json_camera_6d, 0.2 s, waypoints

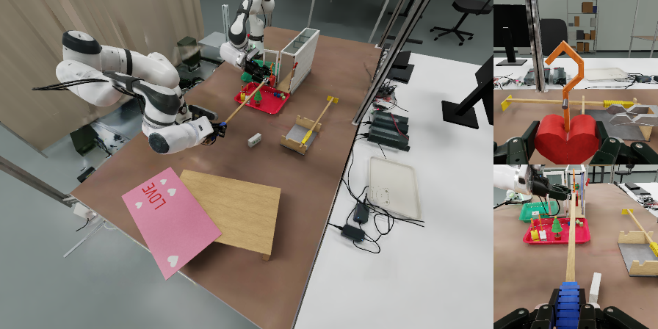R -112 -173 890, 46 -31 83, 86 40 -33, 24. L 144 -495 1145, 83 55 -10, -52 69 -51, 66. Camera 864, -2 -59 -81
{"right": {"position": [-0.112, -0.173, 0.890], "rotation": [0.232, -0.864, -0.448, 0.856, 0.400, -0.327], "gripper": 0.024}, "left": {"position": [0.144, -0.495, 1.145], "rotation": [0.213, -0.472, -0.855, -0.521, 0.686, -0.508], "gripper": 0.066}}

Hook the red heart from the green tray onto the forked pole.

{"right": {"position": [-0.112, -0.173, 0.890], "rotation": [0.232, -0.864, -0.448, 0.856, 0.400, -0.327], "gripper": 0.000}, "left": {"position": [0.133, -0.481, 1.135], "rotation": [0.214, -0.452, -0.866, -0.515, 0.701, -0.493], "gripper": 0.026}}
